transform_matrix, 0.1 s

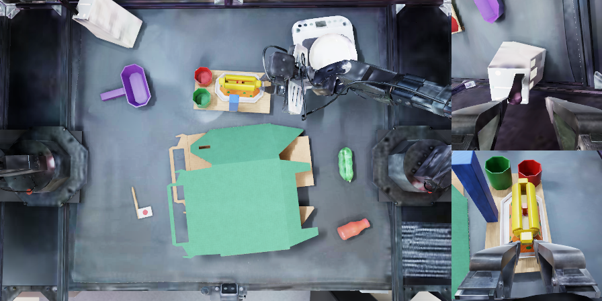R 200 -84 67, 10 70 -70, 99 -13 0, 14. L 367 401 160, 3 -58 -81, 25 79 -56, 41. Camera 2 4 852, 4 1 -100, 0 -100 -1
right matrix: 0.092 0.991 0.097 0.200 0.699 -0.133 0.703 -0.084 0.710 0.003 -0.705 0.067; gripper: 0.014
left matrix: -0.968 0.249 0.028 0.367 0.187 0.793 -0.580 0.401 -0.167 -0.556 -0.814 0.160; gripper: 0.041

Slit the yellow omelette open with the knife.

right matrix: 0.091 0.991 0.096 0.200 0.699 -0.132 0.703 -0.084 0.709 0.003 -0.705 0.067; gripper: 0.005
left matrix: -0.966 0.255 0.031 0.367 0.190 0.789 -0.585 0.396 -0.173 -0.560 -0.810 0.164; gripper: 0.040
